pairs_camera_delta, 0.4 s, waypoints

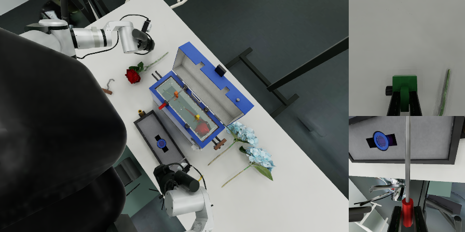R -63 252 692, -42 2 91, 37 91 16, 14. L -154 -409 929, 20 -29 94, 93 36 -9, 10. Camera 894, 0 -22 -98

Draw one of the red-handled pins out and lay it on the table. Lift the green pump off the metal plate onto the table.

R: position x=+6 y=-2 z=+4 rotation rx=+0.3 ry=+0.6 rz=+0.1 grip=-14 | L: position x=+0 y=+0 z=+0 rotation rx=+0.0 ry=+0.0 rz=+0.0 grip=-10
